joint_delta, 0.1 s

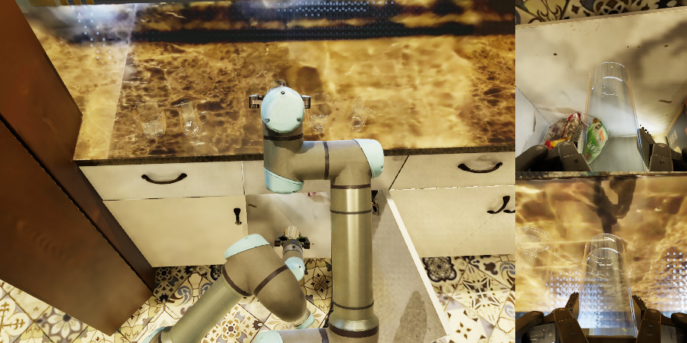R joints 90 -84 48 -100 -93 3, 627 -77 112, 71 -4 -70, 6 100 0, 58. L joints 35 -35 113 -204 -58 -36, 593 -162 -692, 72 -9 -69, 12 99 0, 59. Camera -41 -1 860, 52 -2 -85, -4 -100 -1

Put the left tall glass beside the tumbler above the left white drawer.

R503498522479498503460 L503479523490491515460
